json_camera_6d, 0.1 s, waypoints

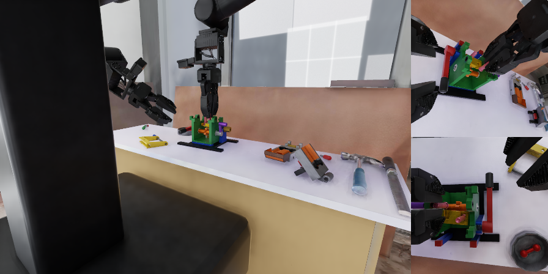R 16 -85 786, 0 97 25, 52 -21 83, 10. L -129 -81 808, 81 53 27, -20 67 -72, 40. Camera 231, 0 -97 -25
{"right": {"position": [0.016, -0.085, 0.786], "rotation": [-0.852, -0.127, 0.507, 0.523, -0.212, 0.826], "gripper": 0.010}, "left": {"position": [-0.129, -0.081, 0.808], "rotation": [0.558, -0.526, -0.642, -0.196, 0.668, -0.718], "gripper": 0.040}}

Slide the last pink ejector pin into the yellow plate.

{"right": {"position": [0.014, -0.081, 0.787], "rotation": [-0.853, -0.121, 0.508, 0.522, -0.200, 0.829], "gripper": 0.000}, "left": {"position": [-0.129, -0.082, 0.808], "rotation": [0.560, -0.521, -0.644, -0.196, 0.671, -0.715], "gripper": 0.041}}
